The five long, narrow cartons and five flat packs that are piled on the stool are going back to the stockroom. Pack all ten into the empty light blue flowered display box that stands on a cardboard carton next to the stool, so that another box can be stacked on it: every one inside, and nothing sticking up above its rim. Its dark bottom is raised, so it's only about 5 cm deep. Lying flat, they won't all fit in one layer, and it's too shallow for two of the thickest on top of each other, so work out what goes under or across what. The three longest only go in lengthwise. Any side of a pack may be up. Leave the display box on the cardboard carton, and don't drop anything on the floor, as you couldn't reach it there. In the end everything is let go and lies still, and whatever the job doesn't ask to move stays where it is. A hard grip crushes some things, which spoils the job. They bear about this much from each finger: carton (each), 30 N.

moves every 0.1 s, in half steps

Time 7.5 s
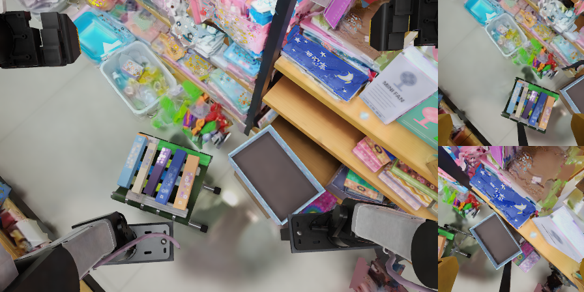C574 R570604326499589545600499504094 L431600320496586550600501506094

L508520494498502501495
L519542489496506500495
L527556483495508503493
L535558479497510504493
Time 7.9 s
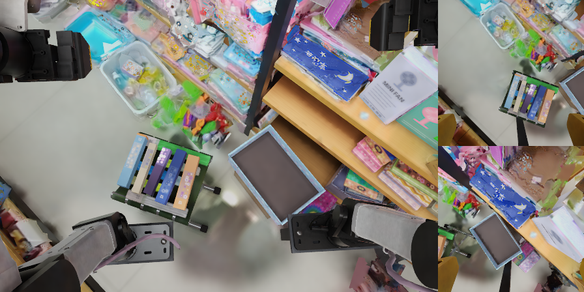C574 R570604326499589545600499504094 L434610318498589545600501503086

L534558478497510504493
L531560477497508504493
L532562479495508504493
L532564479495508504493
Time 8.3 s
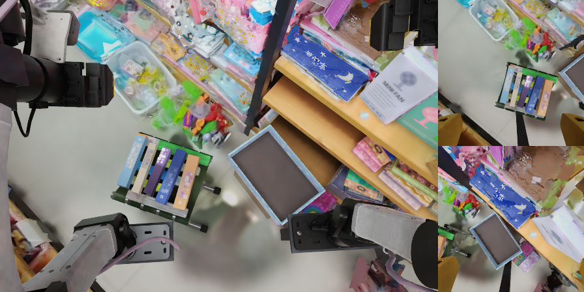C574 R570604326499589545600499504094 L440622314501591541600501496076

L530564479495506504493
L530564479496506502493
L530564479496506502493
L531564481496506502493
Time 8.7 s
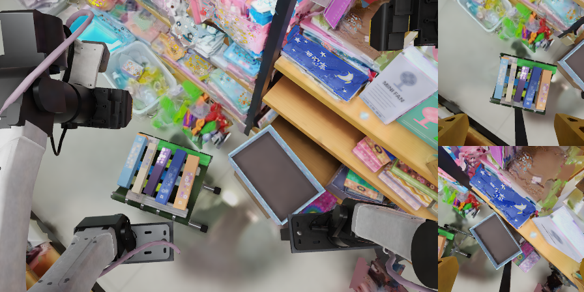C574 R570604326499589545600499504094 L446635310502593536599502490066

L531566481495506503493
L531566481495506503493
L529568482495506504493
L527568483497506504493
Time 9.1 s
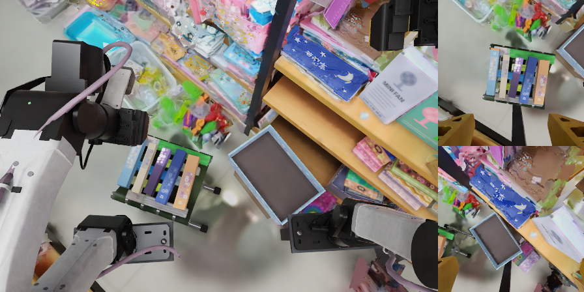C574 R570604326499589545600499504094 L451648306503595531599502484056

L525568484496506502493
L525568484495506503493
L524570485495506503493
L524574485493506503494
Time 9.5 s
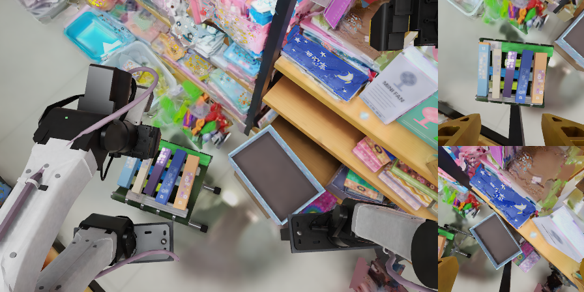C574 R570604326499589545600499504094 L456660303504596528598502478046

L522578485493506503500
L522578485492508502500
L517578485490508502500
L517578485490508502500
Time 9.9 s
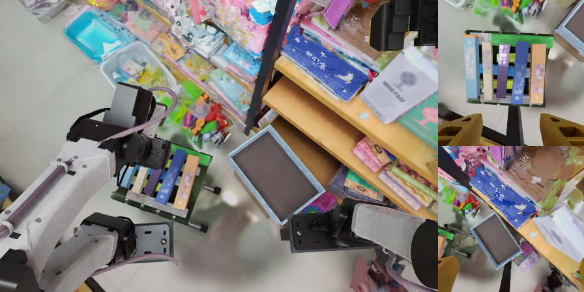C574 R570604326499589545600499504094 L459674301505597523596502473045

L518576487490508502500
L516576486492508502500
L511568490492506502500
L508562489492506502500
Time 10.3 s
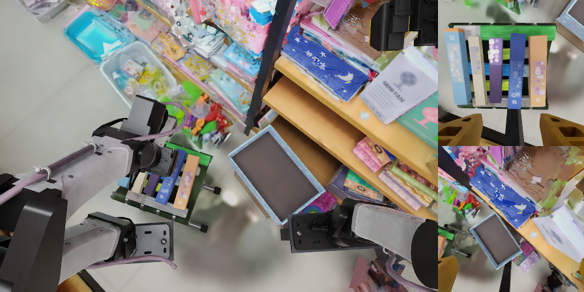C574 R570604326499589545600499504094 L461687299504598518595502469045

L507552492494506501500
L506546493494508501500
L505538496496506500500
L505532497496508500500
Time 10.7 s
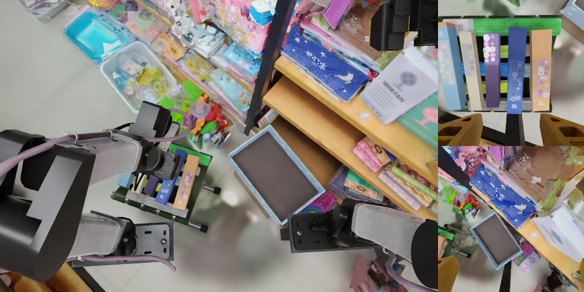C574 R570604326499589545600499504094 L461695299503599515595502468045

L505522497497508499500
L506510499499506498500
L507504501
L507500501
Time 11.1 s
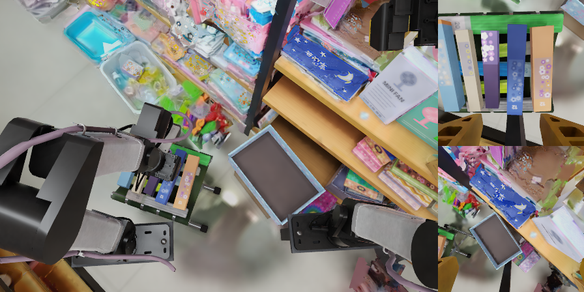C574 R570604326499589545600499504094 L461697298503599514594502467045

L507500501
L507500501
L507500501
L505508502
L504514500500504500500
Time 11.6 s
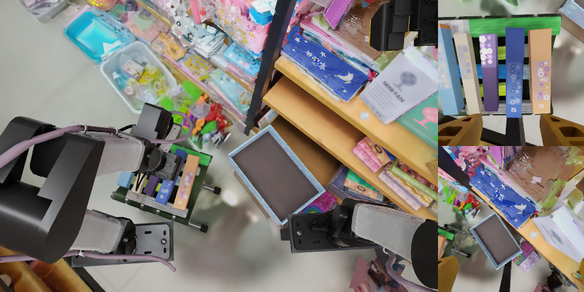C574 R570604326499589545600499504094 L462697299504599515594501466045

L501516497
L500516496
L499516498
L499512498
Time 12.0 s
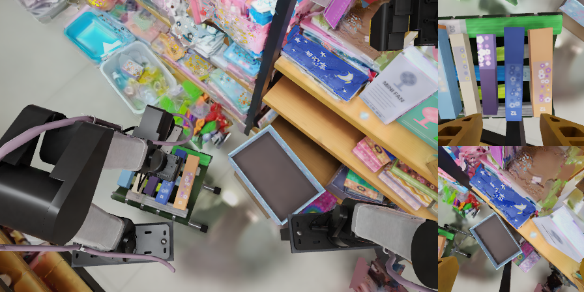C574 R570604326499589545600499504094 L462700299504599514594501465045

L498510496
L499510498
L499510498
L499506498
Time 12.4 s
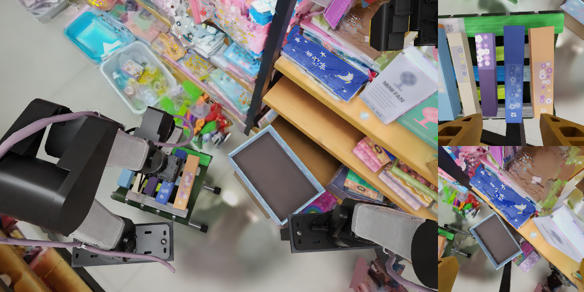C574 R570604326499589545600499504094 L462701299504599514594501465045

hold
hold
hold
L504516503
L507532506
